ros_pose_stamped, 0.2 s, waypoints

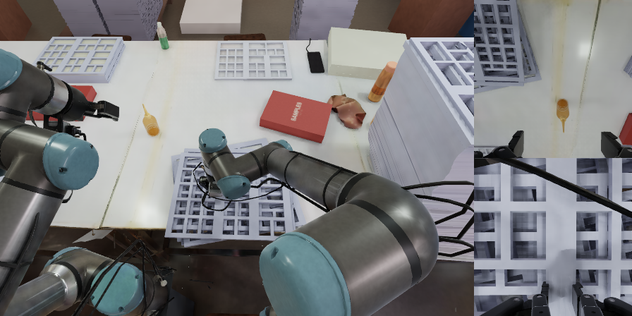R 341 50 88, 1 0 -100, 2 100 0, 29. L 377 348 442, 50 1 -87, -1 100 0, 88. Camera -81 -32 933, 56 2 -83, 2 -100 -1
right_pose: {position: {x: 0.3412, y: 0.0505, z: 0.0880}, orientation: {x: 0.008, y: 1.000, z: 0.000, w: 0.004}}
right_gripper: {position: 0.0286}
left_pose: {position: {x: 0.3771, y: 0.3484, z: 0.4421}, orientation: {x: -0.006, y: 0.966, z: 0.004, w: 0.259}}
left_gripper: {position: 0.0875}

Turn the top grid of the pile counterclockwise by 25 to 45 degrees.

right_pose: {position: {x: 0.3397, y: 0.0497, z: 0.0961}, orientation: {x: -0.009, y: 1.000, z: 0.000, w: 0.002}}
right_gripper: {position: 0.0003}
